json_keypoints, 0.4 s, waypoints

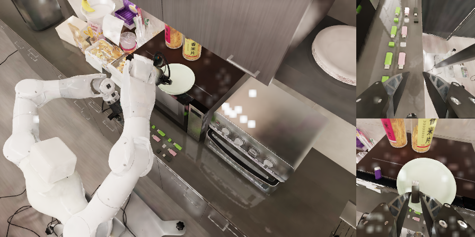R 611 67 354, 57 16 -81, 28 -96 1, 18. L 433 176 41, 1 -50 -87, -100 -3 0, 32. Camera 123 -486 1242, 37 35 -86, 69 -72 0
{"right": {"points": [542.5, 47.6, 450.8, 605.2, 84.8, 353.6, 616.0, 48.4, 354.0]}, "left": {"points": [430.9, 236.5, 145.3, 406.7, 175.6, 41.4, 458.6, 177.4, 41.3]}}

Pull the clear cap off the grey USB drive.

{"right": {"points": [493.4, 45.6, 461.0, 547.6, 81.7, 359.7, 556.7, 63.9, 360.2]}, "left": {"points": [432.6, 236.0, 146.1, 407.8, 175.4, 42.2, 460.3, 177.1, 42.0]}}
